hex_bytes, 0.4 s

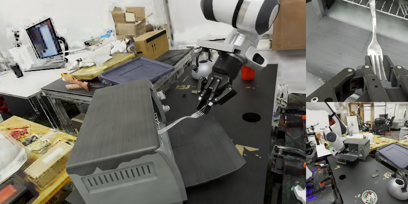R 85 327 503, -64 69 -34, -47 1 89, 23. Camera 468, -10 48 87, 98 20 0

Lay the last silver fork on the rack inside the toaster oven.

9878789D3800800800FF4
